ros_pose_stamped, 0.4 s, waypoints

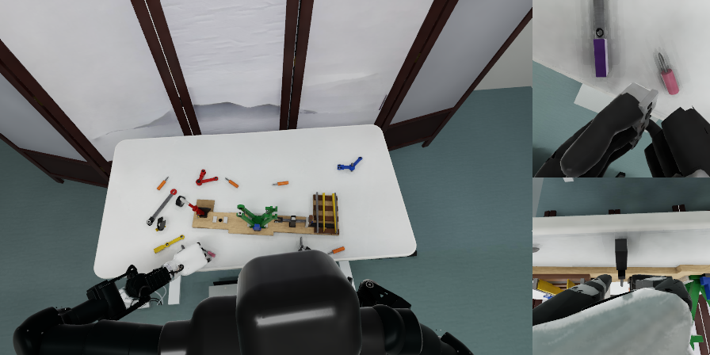R 268 -135 42, 72 1 -70, 1 100 3, 21, tips -18 141 185, -14 179 189, -25 143 149, -46 148 144, -68 151 138. L 247 230 35, -14 -9 -99, 50 -87 1, 20, tips 44 121 189, 45 181 194, 49 130 149, 69 135 140, 89 138 130. Camera -7 12 1143, 47 -3 -88, -7 -100 0
right_pose: {position: {x: 0.2678, y: -0.1347, z: 0.0421}, orientation: {x: 0.011, y: 0.921, z: 0.012, w: 0.389}}
right_gripper: {position: 0.0207}
right_thumb: {thumb_x: -0.0179, thumb_y: 0.1415, thumb_z: 0.1847}
right_index: {index_x: -0.0136, index_y: 0.1791, index_z: 0.1887}
right_middle: {middle_x: -0.0250, middle_y: 0.1427, middle_z: 0.1494}
right_ring: {ring_x: -0.0464, ring_y: 0.1476, ring_z: 0.1436}
right_little: {little_x: -0.0677, little_y: 0.1508, little_z: 0.1382}
left_pose: {position: {x: 0.2468, y: 0.2301, z: 0.0355}, orientation: {x: 0.963, y: 0.257, z: -0.079, w: 0.025}}
left_gripper: {position: 0.0196}
left_thumb: {thumb_x: 0.0445, thumb_y: 0.1209, thumb_z: 0.1890}
left_index: {index_x: 0.0452, index_y: 0.1814, index_z: 0.1944}
left_middle: {middle_x: 0.0494, middle_y: 0.1304, middle_z: 0.1485}
left_ring: {ring_x: 0.0694, ring_y: 0.1345, ring_z: 0.1403}
left_little: {little_x: 0.0894, little_y: 0.1380, little_z: 0.1295}

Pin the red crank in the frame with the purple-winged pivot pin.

right_pose: {position: {x: 0.2681, y: -0.1349, z: 0.0423}, orientation: {x: 0.011, y: 0.921, z: 0.013, w: 0.389}}
right_gripper: {position: 0.0279}
right_thumb: {thumb_x: -0.0179, thumb_y: 0.1419, thumb_z: 0.1844}
right_index: {index_x: -0.0137, index_y: 0.1786, index_z: 0.1886}
right_middle: {middle_x: -0.0250, middle_y: 0.1427, middle_z: 0.1493}
left_pose: {position: {x: 0.2574, y: 0.2589, z: 0.0226}, orientation: {x: 0.965, y: 0.249, z: -0.079, w: 0.019}}
left_gripper: {position: 0.0241}
left_thumb: {thumb_x: 0.0445, thumb_y: 0.1212, thumb_z: 0.1890}
left_index: {index_x: 0.0452, index_y: 0.1810, index_z: 0.1945}
